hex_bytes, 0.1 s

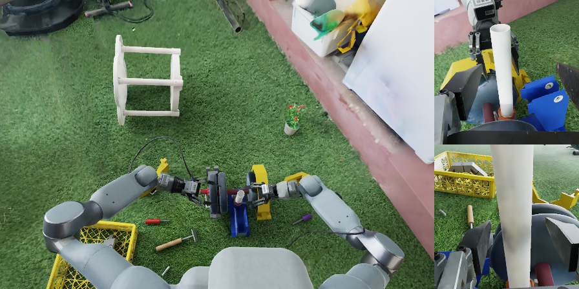R 89 1216 328, -96 28 -5, -8 -11 99, 56. L -11 1131 311, 95 28 -15, -20 15 -97, 71. Camera 1472, -1 90 43, 100 1 0

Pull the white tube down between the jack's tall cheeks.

8048008058008008006D48008008008008008004FF
